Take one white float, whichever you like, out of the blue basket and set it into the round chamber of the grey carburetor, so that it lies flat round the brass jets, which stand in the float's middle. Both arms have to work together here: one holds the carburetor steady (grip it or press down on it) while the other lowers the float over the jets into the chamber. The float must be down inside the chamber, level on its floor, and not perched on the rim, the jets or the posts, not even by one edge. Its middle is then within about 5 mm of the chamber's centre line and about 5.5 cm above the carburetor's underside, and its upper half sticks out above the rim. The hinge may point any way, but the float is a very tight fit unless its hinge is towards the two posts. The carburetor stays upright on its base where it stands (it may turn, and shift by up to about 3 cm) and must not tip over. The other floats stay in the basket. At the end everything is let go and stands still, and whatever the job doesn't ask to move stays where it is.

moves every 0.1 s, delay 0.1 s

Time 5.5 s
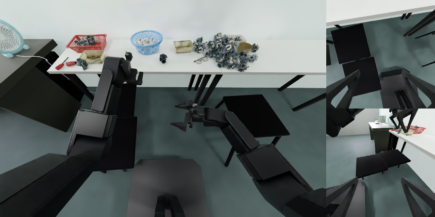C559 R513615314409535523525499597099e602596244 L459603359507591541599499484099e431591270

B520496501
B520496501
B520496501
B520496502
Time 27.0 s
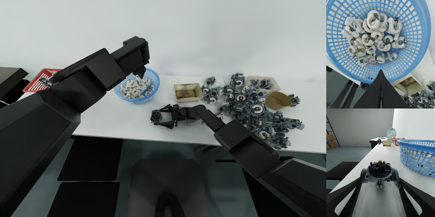C559 R493631314401511497497499600080e585596264 L468606364501600501568499573003e434552305

L483526509502501494530
L482528508501501495519
L488518504500499496510e493504496
L492516502500499497515e495502497
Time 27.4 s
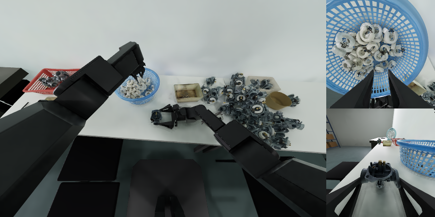C559 R493631314401511497497499600080e585596264 L464613368508599507572490569034e432559301

L488515506503502500514
L488517504502500498508
L491516498
L494515496
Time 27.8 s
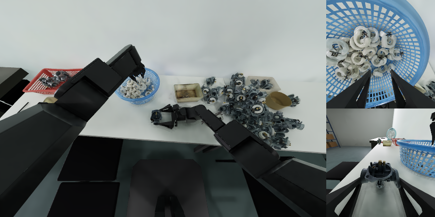C559 R493631314401511497497499600080e585596264 L462617371510599511573485566047e432560300

L497511498
L500512497499499499500
L501513496
L501513496499500499500
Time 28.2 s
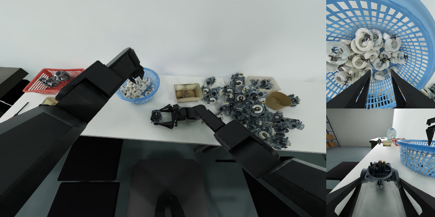C559 R493631314401511497497499600080e585596264 L460620371510599511573485567047e431562300

L503512497
L504511496499500498500
L505508496
L504506496
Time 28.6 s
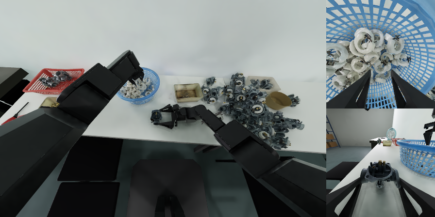C559 R493631314401511497497499600080e585596264 L460623371511599512573484567047e432563299

L504504497
L504504498
L504504498
L504504497
L503503498
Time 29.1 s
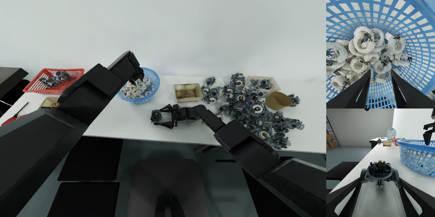C559 R493631314401511497497499600080e585596264 L460624371511599511573484567047e432564299

L501502498
hold
hold
L502504500501498499500
L504508499501496499500
